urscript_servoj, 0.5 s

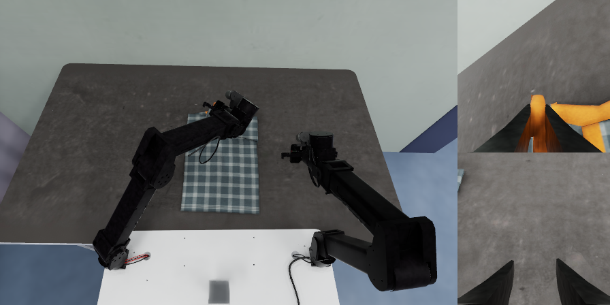R joints 7 67 32 -8 5 5, 329 -284 88, 70 -1 -71, -1 -100 -1, 36. L joints -44 137 113 -25 -57 1, 505 9 100, 82 35 -45, -3 -76 -65, 11. Camera -98 -17 832, 49 -2 -87, -1 -100 1
servoj([0.1274, 1.1762, 0.5637, -0.1331, 0.0869, 0.0858]) # right
rq_move(152) # right
servoj([-0.7614, 2.3845, 1.9655, -0.4384, -1.0027, 0.0135]) # left
rq_move(222) # left

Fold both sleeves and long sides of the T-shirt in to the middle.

rq_move(151) # right
servoj([-0.8018, 2.5186, 2.1187, -0.5225, -1.1093, 0.0546]) # left
rq_move(151) # left
